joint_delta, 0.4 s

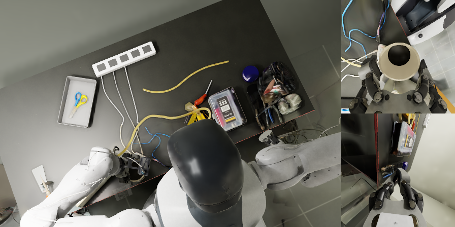R joints -63 19 -30 -132 -153 47 42, 126 -334 95, 80 25 -54, 51 17 84, 0. L joints -4 -20 34 -123 68 -47 -12, 200 202 57, -22 -37 -90, -87 50 1, 99. Camera 48 104 1800, 18 -7 -98, -39 -92 0

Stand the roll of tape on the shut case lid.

L436522473445383454419459
